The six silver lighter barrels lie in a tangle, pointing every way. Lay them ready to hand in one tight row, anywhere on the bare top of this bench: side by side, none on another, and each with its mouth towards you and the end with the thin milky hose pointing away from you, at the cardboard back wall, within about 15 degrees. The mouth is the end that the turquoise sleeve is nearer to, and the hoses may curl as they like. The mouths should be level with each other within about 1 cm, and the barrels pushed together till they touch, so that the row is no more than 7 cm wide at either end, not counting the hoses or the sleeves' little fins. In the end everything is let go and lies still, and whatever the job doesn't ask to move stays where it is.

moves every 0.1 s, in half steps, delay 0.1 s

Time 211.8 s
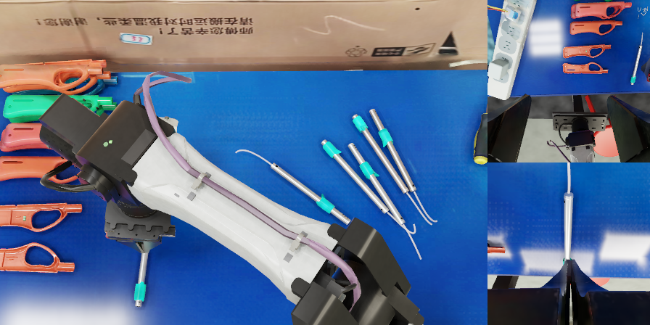C568 R465698300494600504600506493000 L406632313501589546600501494087

R513532515503506490500
R515532517503506490500
R515532515503506490500
R513532515503506490500
R513532515503506490500
R515532517503506490500
R515532517503506490500
R513532515503506490500
R513530515503506490500
R513532515503506490500
R515532517503506490500
R515532517503506490500
R515532517503506490500
R513532515503506490500
R513532515503506490500
R511528511504506492500
R509522512502506494500
R509520512502504494500
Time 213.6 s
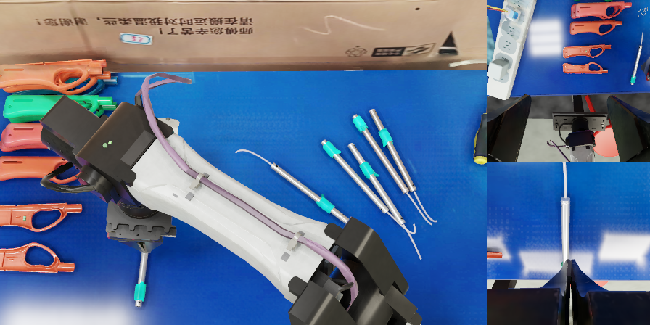C568 R465699300496600504600505492000 L406632313501589546600501494087

R509520510502504494500
R507500510506504498514
R506482508508504502507
R502436506515504513514
R494384506523504525507
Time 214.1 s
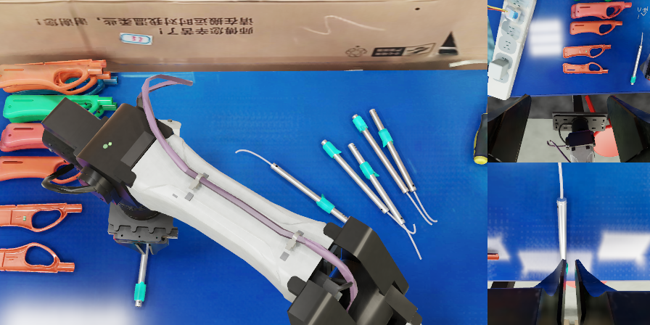C568 R467700299498600503600502492009 L406632313501589546600501494087

R481338513532504538518
R469320518537504544511
R473386516526502531510
R479462511515502515500
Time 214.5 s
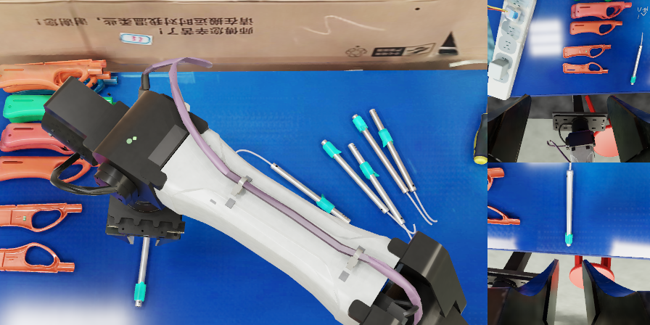C568 R467679298484598513598517492026 L406632313501589546600501494087

R485524511506502502500
R487548513502504496500
R487542513
R487538515
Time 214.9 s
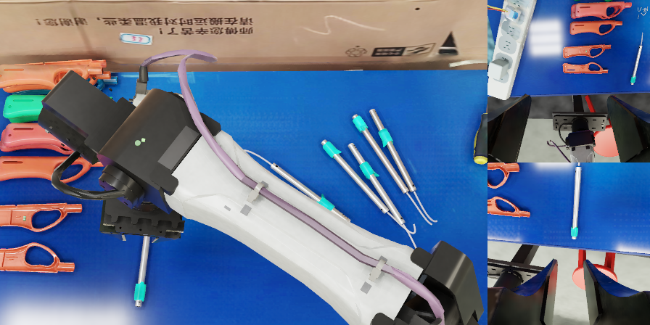C568 R466677298482597514598519493029 L406632313501589546600501494087

R487528515
R487520515506502502500
R487520515506502502500
R487520515506502502500
R487520513
